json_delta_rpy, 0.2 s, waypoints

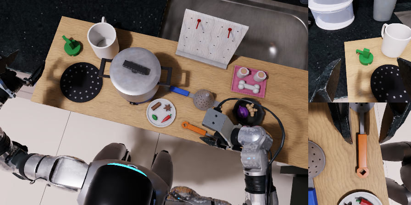R 218 -166 53, 5 63 -77, -99 11 2, 38. L 245 348 195, 96 -12 -27, -12 -99 2, 78. Camera 66 -52 848, 24 7 -97, 29 -96 0

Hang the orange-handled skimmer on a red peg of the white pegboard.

{"right": {"position": {"x": 2.8, "y": 0.2, "z": 7.1}, "rotation": {"roll": 0.6, "pitch": -1.1, "yaw": -0.6}}, "left": {"position": {"x": 0.0, "y": 0.0, "z": -0.1}}}
